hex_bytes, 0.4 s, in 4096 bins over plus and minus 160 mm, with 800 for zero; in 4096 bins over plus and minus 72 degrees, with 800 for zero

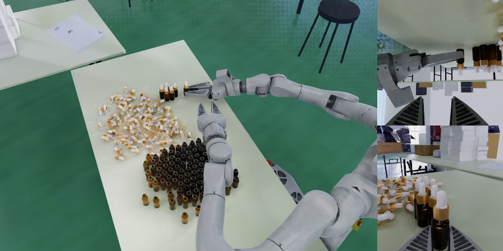R -3 1066 1084, -96 25 14, 15 1 99, 20. L 70 950 888, -8 28 96, -100 0 -8, 36. Camera 1096, 0 77 64, 100 0 0

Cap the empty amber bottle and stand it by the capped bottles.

7D9803814800800800EC5800800800800800800AFB
